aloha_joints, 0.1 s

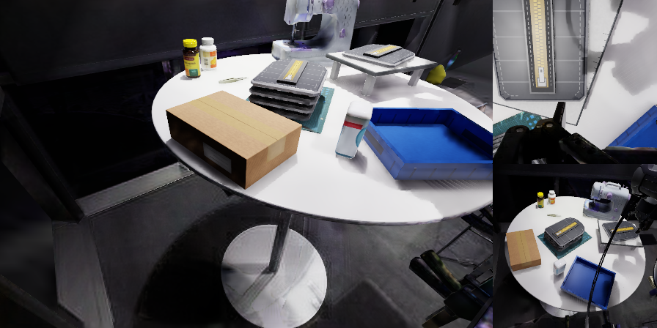R joints -21 26 -1 -85 1 109 -121, 629 -249 227, -2 2 -100, -98 -17 2, 88. Camera 289 508 273, 64 -44 -63, -54 -84 4
[-0.361, 0.451, -0.026, -1.490, 0.025, 1.897, -2.117, 1.00]

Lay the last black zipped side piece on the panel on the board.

[-0.359, 0.418, -0.027, -1.562, 0.020, 1.958, -2.122, 1.00]
